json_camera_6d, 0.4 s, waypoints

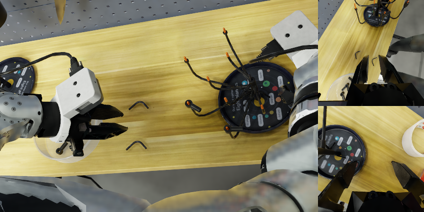R 231 -45 729, 14 -4 99, 81 -56 -14, 82. L -62 24 731, 83 5 56, 31 80 -52, 23. Camera 697, -33 -40 -85
{"right": {"position": [0.231, -0.045, 0.729], "rotation": [-0.564, -0.825, 0.042, 0.814, -0.564, -0.136], "gripper": 0.082}, "left": {"position": [-0.062, 0.024, 0.731], "rotation": [0.474, -0.603, -0.642, 0.308, 0.796, -0.520], "gripper": 0.023}}

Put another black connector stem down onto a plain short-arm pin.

{"right": {"position": [0.232, -0.041, 0.730], "rotation": [-0.555, -0.830, 0.060, 0.819, -0.558, -0.136], "gripper": 0.082}, "left": {"position": [-0.170, 0.027, 0.810], "rotation": [0.431, -0.832, -0.349, 0.642, 0.554, -0.530], "gripper": 0.024}}
